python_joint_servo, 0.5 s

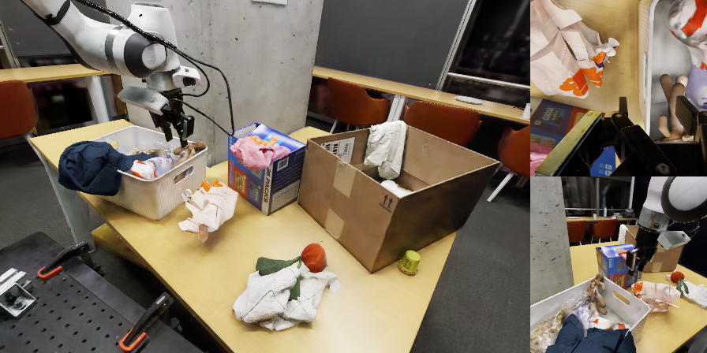R joints 16 29 -1 -104 3 142 7, 672 176 262, 15 7 -99, -9 99 6, 53. Camera 172 -432 606, 74 44 -51, 54 -84 7
arm.servo_j([0.273, 0.513, -0.025, -1.810, 0.056, 2.485, 0.124])
arm.gripper.move(0.053)

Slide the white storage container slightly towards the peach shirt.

arm.servo_j([0.331, 0.574, -0.062, -1.716, -0.007, 2.456, 0.200])
